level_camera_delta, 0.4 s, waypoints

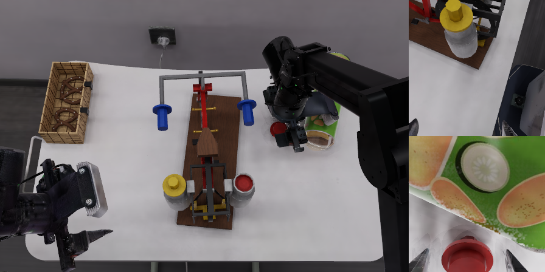R 161 841 407, 0 100 0, 17 0 -98, 61. L -166 684 183, 65 72 22, 31 1 -95, 66. Camera 866, 0 91 42, 100 0 0

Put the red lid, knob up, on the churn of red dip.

R500500500501500500441 L499499501500500500501
